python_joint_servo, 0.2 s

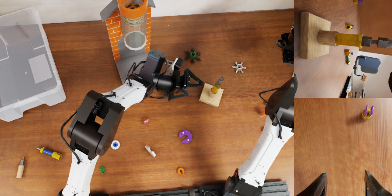R joints -27 137 136 -76 16 67, 439 -520 133, 7 -34 -94, -99 8 -10, 41. L joints -35 129 84 6 57 -53, 361 -163 94, -13 -93 -33, -6 -33 94, 99. Camera 23 29 893, 37 -3 -93, -8 -100 0
right.servo_j([-0.467, 2.391, 2.373, -1.322, 0.277, 1.170])
right.gripper.move(0.041)
left.servo_j([-0.602, 2.250, 1.468, 0.103, 1.003, -0.934])
left.gripper.move(0.099)

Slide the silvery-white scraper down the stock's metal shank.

right.servo_j([-0.414, 2.448, 2.436, -1.360, 0.202, 1.250])
right.gripper.move(0.040)
